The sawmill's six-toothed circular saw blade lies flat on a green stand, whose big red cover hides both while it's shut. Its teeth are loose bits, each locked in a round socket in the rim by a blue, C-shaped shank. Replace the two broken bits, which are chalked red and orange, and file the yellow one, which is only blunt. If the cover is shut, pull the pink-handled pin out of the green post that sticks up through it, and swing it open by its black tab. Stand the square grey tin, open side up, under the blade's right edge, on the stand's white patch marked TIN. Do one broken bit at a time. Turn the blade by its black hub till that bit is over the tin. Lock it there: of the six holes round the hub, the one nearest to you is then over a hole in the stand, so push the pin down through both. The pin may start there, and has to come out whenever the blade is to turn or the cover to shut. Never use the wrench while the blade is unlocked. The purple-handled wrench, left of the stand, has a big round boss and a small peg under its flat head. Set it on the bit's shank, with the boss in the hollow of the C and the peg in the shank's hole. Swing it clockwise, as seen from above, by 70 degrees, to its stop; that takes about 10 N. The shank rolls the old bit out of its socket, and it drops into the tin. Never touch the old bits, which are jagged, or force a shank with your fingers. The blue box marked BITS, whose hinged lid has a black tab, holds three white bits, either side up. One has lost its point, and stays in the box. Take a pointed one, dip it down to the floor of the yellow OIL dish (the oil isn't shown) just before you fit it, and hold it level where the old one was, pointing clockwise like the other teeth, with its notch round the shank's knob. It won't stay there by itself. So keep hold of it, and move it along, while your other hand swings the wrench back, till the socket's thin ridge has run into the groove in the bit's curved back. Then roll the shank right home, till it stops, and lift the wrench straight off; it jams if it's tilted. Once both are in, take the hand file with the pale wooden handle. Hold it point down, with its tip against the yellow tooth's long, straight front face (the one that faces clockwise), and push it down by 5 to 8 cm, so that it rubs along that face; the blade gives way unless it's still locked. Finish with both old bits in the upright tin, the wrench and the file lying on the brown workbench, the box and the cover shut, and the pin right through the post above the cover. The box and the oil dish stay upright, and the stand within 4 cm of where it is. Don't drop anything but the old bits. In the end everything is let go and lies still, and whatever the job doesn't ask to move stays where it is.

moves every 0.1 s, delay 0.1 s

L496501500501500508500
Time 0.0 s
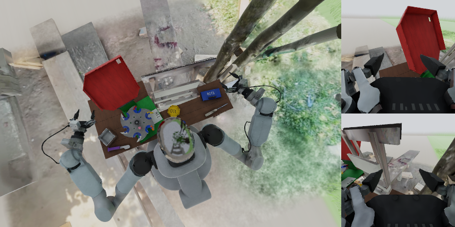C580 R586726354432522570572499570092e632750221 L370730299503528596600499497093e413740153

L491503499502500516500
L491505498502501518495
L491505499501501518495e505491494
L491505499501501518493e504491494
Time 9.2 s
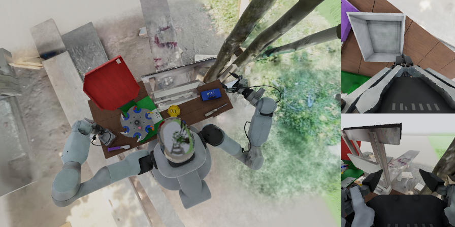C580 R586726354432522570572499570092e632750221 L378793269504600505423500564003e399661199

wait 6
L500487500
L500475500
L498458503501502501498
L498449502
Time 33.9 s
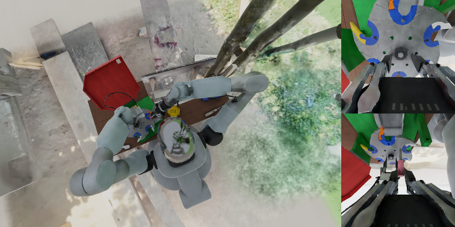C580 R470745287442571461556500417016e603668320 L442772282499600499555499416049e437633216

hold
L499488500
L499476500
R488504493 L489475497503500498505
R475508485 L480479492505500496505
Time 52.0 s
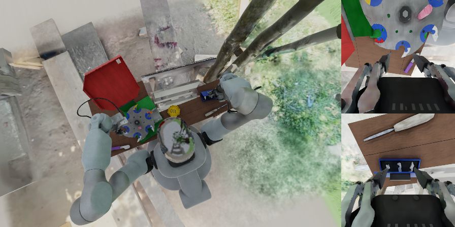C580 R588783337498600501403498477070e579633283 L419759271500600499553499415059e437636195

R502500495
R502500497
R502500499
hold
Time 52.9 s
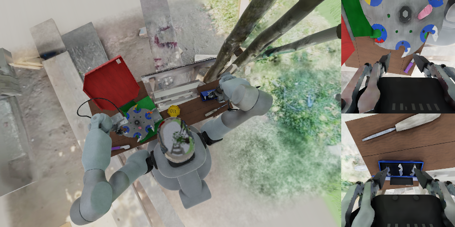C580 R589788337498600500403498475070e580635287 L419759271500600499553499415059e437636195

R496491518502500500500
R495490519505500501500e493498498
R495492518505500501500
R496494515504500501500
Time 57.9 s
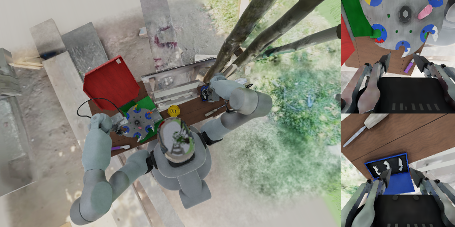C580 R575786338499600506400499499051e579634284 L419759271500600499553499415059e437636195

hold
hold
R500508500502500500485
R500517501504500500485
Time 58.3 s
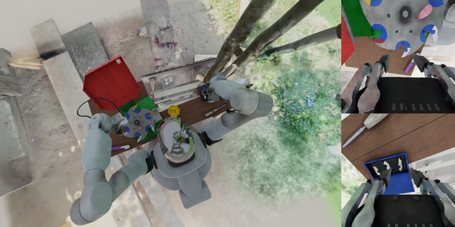C580 R574786339498600507400499499049e580634285 L419759271500600499553499415059e437636195

R501521498503500500476
R502519497503500500483e514508513
R503513497502500500489e513507508
R501509497
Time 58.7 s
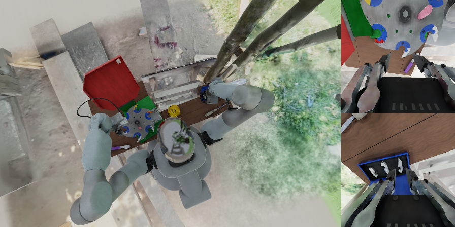C580 R574793340498599513400498499025e583636289 L419759271500600499553499415059e437636195

R502508499
R502508499
R501508500
R501507500
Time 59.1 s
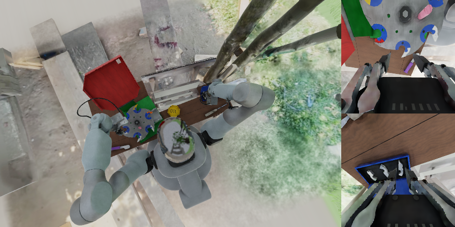C580 R575796339498599513400498499023e585638292 L419759271500600499553499415059e437636195

R501504500
R501503501
R501504501
R501505501
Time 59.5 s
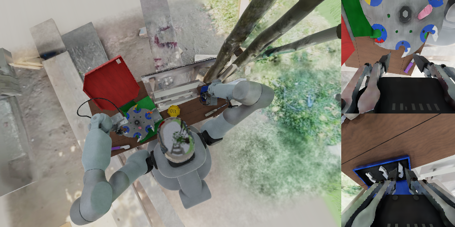C580 R575798339498599513400498499023e585639294 L419759271500600499553499415059e437636195

R501505501
R501503501500500500478
R501501501500500500478
R501500501500500499486
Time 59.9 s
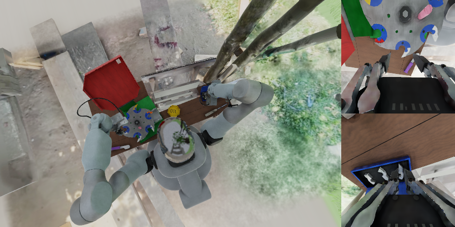C580 R575799339498599513400498499012e586640296 L419759271500600499553499415059e437636195

R501500501500500499490
R500500501500500500490
R501500501500500500490
hold
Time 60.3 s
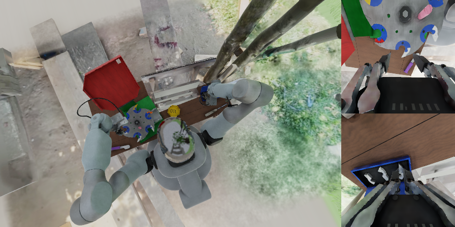C580 R575799339498599513400498499011e585639295 L419759271500600499553499415059e436637195

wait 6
R499487499 L511498510505506498500
R498473498500498501490 L522496520509512495500
R493472496502492503490 L527495522510514495500
R490477492502487504490 L526495521511515496500
R486481487501485505490 L527495520511515497493e481514485
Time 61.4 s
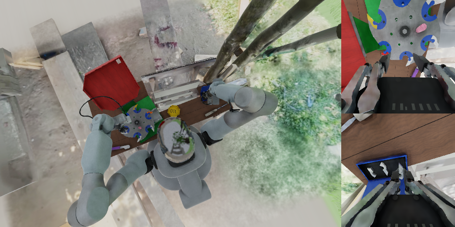C580 R573791337495599513401496490011e586636285 L427758279506599511539508408059e432640191

R485482488502484505490 L528495520510515496493
R482482488502483506490e522502467 L529494520511515496492
R481482489501483506490e521504470 L527494520511515497495
R480482492502483506490 L528494519510515497494
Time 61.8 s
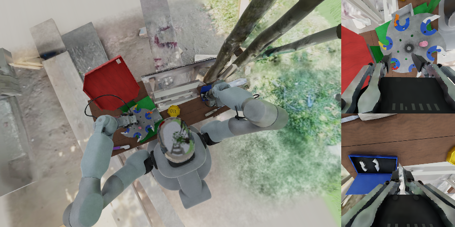C580 R567783332484598511407489465011e593635272 L439755288515596525519522404052e425645186

R480482494503483505490 L529494519510515496500
R478482494503483505490e505501481 L529493518511515496494e476515502
R477482495503482505490e500500485 L529492518511514496500e475516503
R479482496504482504490 L530492517510515496494
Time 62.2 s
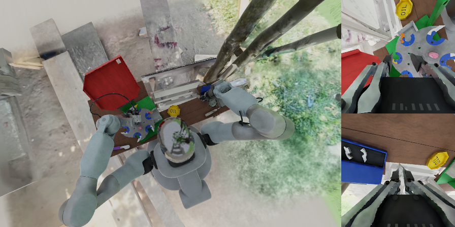C580 R558776329474596509420484442011e599637263 L450752297527590536500537407045e417651187

R478480497504483504490 L530492516510515496500
R476480497504483505490 L530491516511514496494
R477481497504482505490e501501491 L530490515511514496500
R477481497504482505490e499500494 L532491512511514497494
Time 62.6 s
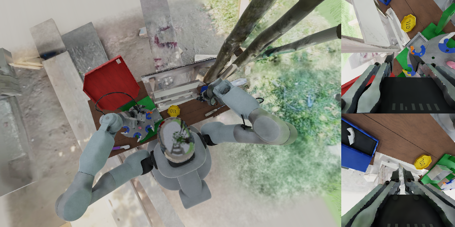C580 R550769327466594505439482423011e602638258 L463747305540581543483552416039e408655190

R480481498504482504490 L531490512511514497500e480513515
R478480498505482504490 L532490509511514496494e480515515
R478480499505482504490 L532488510512514495500
R478481498504482505490 L533488507511514496495
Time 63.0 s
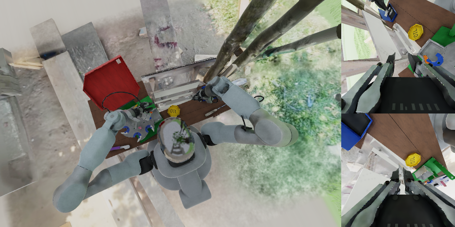C580 R541762325460592500463484408011e604639257 L476743310553571547470567432033e401660196

R479481499504482505490 L533488505511514496500
R480481499504482504490 L532487504512513496500
R480481498504482504490 L532487503512513496500
R481481497504482505490 L534487499512513496500e488510519
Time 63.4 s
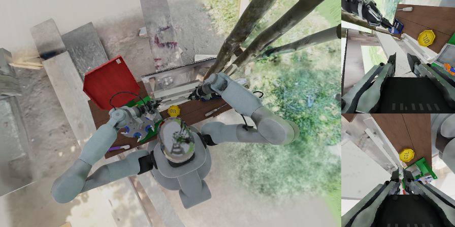C580 R532753324455589492493487401011e608642260 L491736313568557546462581455029e397662204

R481482497503482505490 L533487497512512496500e488511519
R482483497503483504490 L533487494512512495500
R485484497503485504490 L529489493511511496500
R489488498503489503490 L521493494508507497500
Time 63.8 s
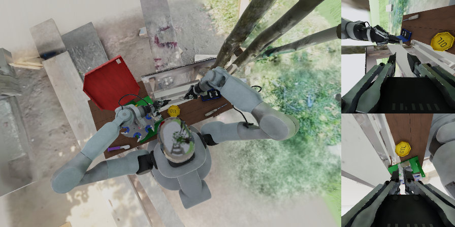C580 R526748322453587485515491402011e610643265 L503731312577546544461589475029e393665210

R489489497503489503490 L510498496503503499500
R489488496502488503490 L503501497
R490488497502489502490
R494493499502493501490
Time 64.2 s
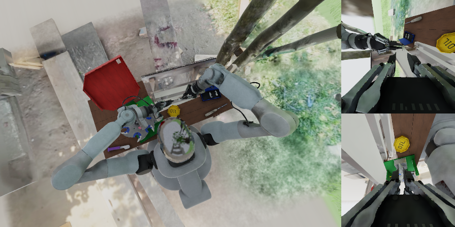C580 R522743320453586479532495405011e611644268 L506729311580543543462590481029e393666213

R494494499501494502490
R494494497501494502490
R495494498501495502490
R496495498501495501490
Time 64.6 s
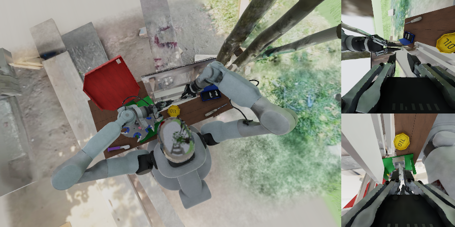C580 R520741320453585477540497408011e611645270 L506729311580543543462590481029e393666213

R496495499501495501490
R495495499501495501490
R495495499501496501490
R496496498501497501490
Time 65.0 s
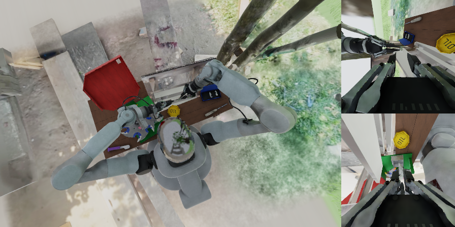C580 R518739319453585474545498411011e611645272 L507729311580543543462590481029e393666213

R498498499
hold
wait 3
L507504504
L513507508
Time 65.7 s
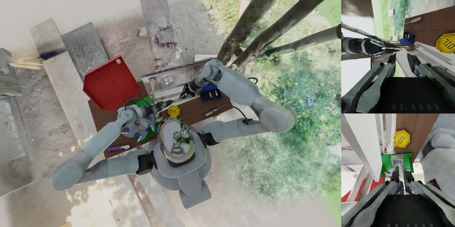C580 R518738319453584474547499412011e611645272 L507730311580543543462590481029e393665214

L510507507499501500500
L507505506
L507504506
L507504505
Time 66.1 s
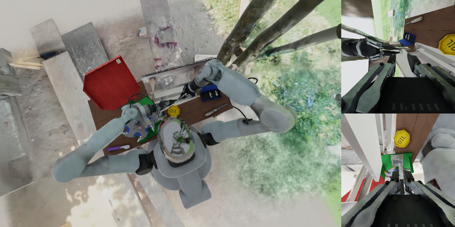C580 R518738319453584474547499412011e611645272 L512732313580543541461590480029e395662221

L504503504
L504502504501500499493
L505502505501500499493
L505503504500500500495
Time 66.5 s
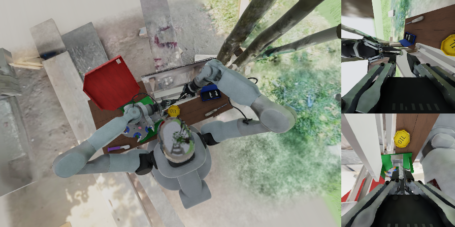C580 R518738319453584474547499412011e611645272 L514733314581542541462591481026e396661225

L505503505
L503502504
L500501502500499500477
L499499502500499500477
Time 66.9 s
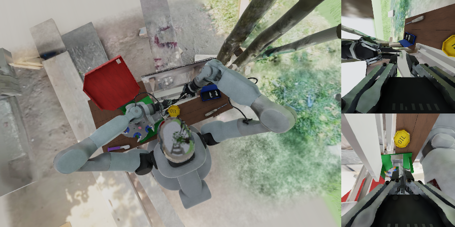C580 R518738319453584474547499412011e611645272 L516735315580543541462590481019e397660229

L499499501500500500486
L499500501500500500492
L499500501500500500492
L499500501500500500492
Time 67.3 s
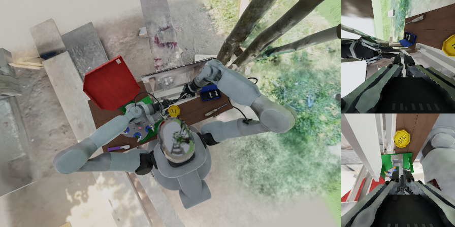C580 R518738319453584474547499412011e611645272 L516734315580543541462590481009e398660229

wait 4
R500500500500500500516
R500500500500500500516
R500500500500500500513
R500500500500500500505
hold
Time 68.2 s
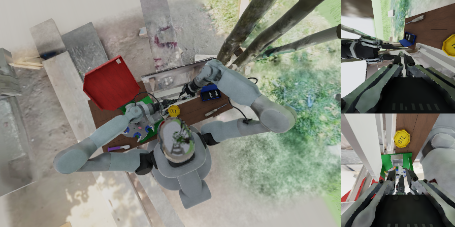C580 R518738319453584474547499412025e611645272 L515734315580543541462590481009e397660229

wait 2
R504493502
R507487503
R506488505
R506491502500501501525
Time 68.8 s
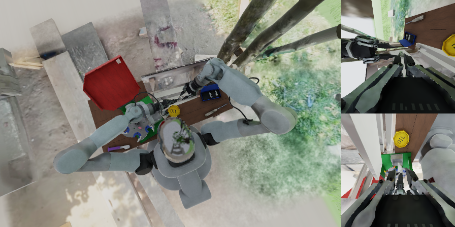C580 R519735319453584474548499412025e612645271 L515734315580543541462590481009e397660229

R507492500499501501525
R506493499499501501518
R504495499500501501506
R503495499
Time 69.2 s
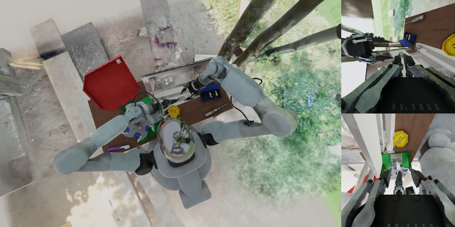C580 R522732319452584473547499412049e613646269 L515734316580543541462590481009e397660229

R503496498499501500500
R503496499
R503496499
R503496500
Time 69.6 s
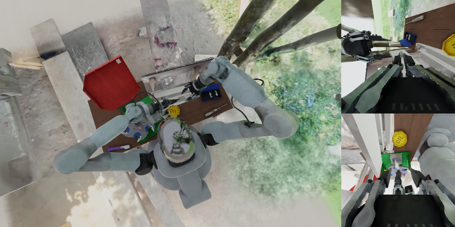C580 R523731318452584473547498412050e614646267 L515734316580543541462590481009e397660229

R501498500 L501500500517508508492
L501500500533517516492
L502499498536519517492
L501498500536519517492e494508500
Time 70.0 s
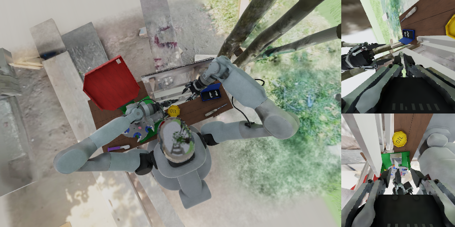C580 R523730318452584473547498412050e614647267 L515735316580543542447583517009e397660229

L502499498536519518492e494507500
L502498500537519517492
L502498498537520517492
L501500498536519518492
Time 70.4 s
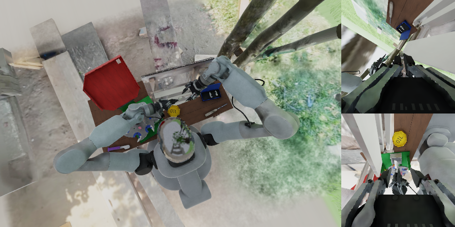C580 R523730318452584473546498411050e614647267 L515735315581541542442541570009e396662228

L501500499536519518492
L501500498536519518492
L500500499536519518492
L500500499536519518492e503497499
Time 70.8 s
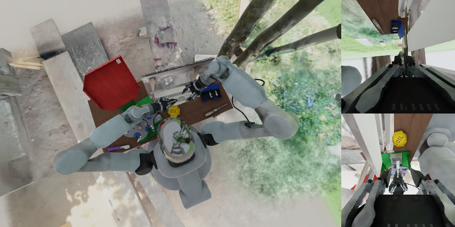C580 R523730318452584473546498411050e614647267 L515735315581541541464480591009e397660228

L500501500537519518492e502497500
L501500500537519518492
L501500499536519518492
L501499499536519518492
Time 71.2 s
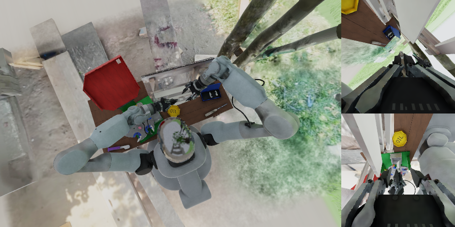C580 R523730318452584473546498411050e614647267 L515735315582541540502428569009e399658228

L500500500536518518492
L501500499537519517492
L501500499520511509492
L500500500503502501492
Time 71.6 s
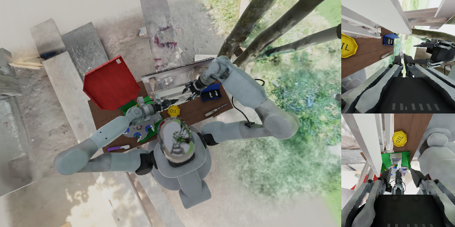C580 R523730318452584473546498411050e614647267 L515736315582542540536409520009e399657228

hold
hold
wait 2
R497507499500501500476
R494512498500501500476
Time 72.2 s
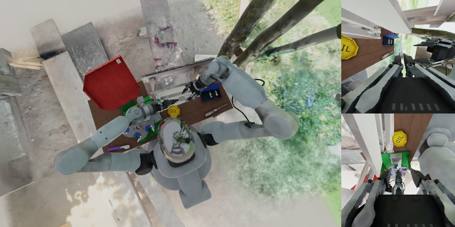C580 R523730319452584474546499411047e614647267 L515736315582541539537409519009e399658228

R494513496499500500483
R495510496499500500492
R495508497
R496506497
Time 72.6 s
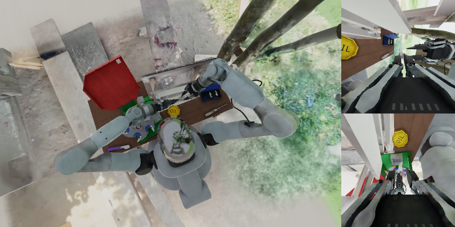C580 R521735318451583474545498411026e614646268 L515736315582541539537409519009e399658228

R497503497
R497503498
R497504499
R497504498
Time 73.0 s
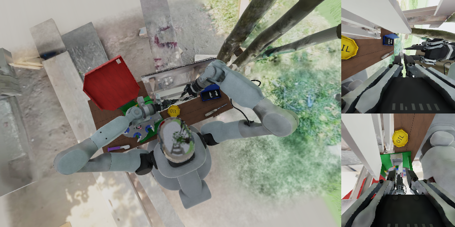C580 R520737317451583474545498410024e613646269 L515736315582541539537409519009e399658228

R497504497
R497504498
R498502498500499500476
R499500499500499500476
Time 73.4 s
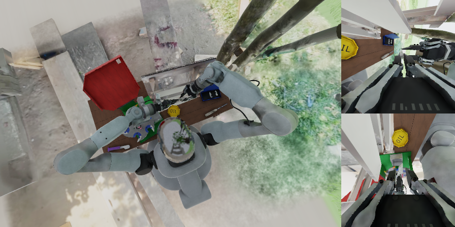C580 R519738317451583474545498411020e613646270 L515736315582541539537409519009e399658228

R499500499500499500485
R499500499500499500490
R500500499500499500490
R500500499500499500490
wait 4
L500500500500499500522
L500500500500499500522
